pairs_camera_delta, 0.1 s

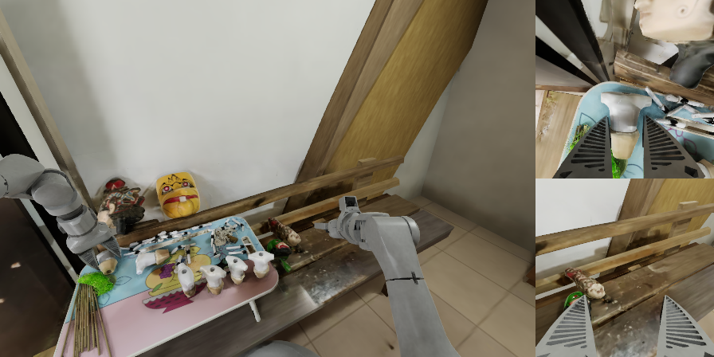R 249 181 831, 0 18 98, 100 1 -1, 119. L -551 281 744, -4 78 62, 73 -40 55, 56. Base. Camera 640, 0 -87 -50

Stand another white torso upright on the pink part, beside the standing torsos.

R: rotation rx=-0.1 ry=+0.0 rz=+0.0 | L: position x=+0 y=+0 z=+1 rotation rx=-0.1 ry=+0.1 rz=+0.1 grip=-8 | base forward=+0 left=+0 turn_left=+0.0
